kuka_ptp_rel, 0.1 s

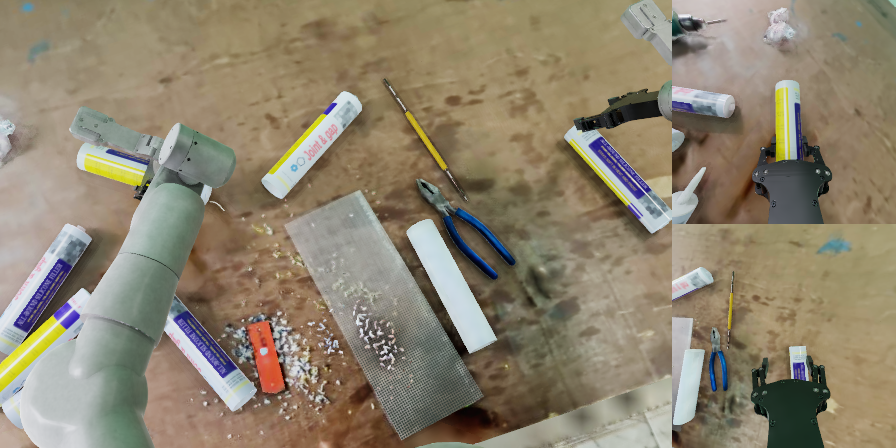R joints 65 63 -56 -59 37 55 54, 555 -463 135, 44 28 -85, 35 -93 -12, 70. L joints -73 13 81 -43 -131 -7 75, 651 254 58, 39 43 -81, 85 -52 14, 46. Camera 125 61 1048, 35 -8 -93, -23 -97 0

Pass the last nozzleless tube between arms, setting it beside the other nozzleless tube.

R: PTP_REL {A1 -4.33, A2 0.48, A3 5.05, A4 -4.40, A5 6.84, A6 1.42, A7 -6.11}
R: GRIP(70.4)
L: PTP_REL {A1 -2.04, A2 3.92, A3 2.07, A4 -8.81, A5 -2.04, A6 -2.71, A7 0.44}
L: GRIP(34.8)
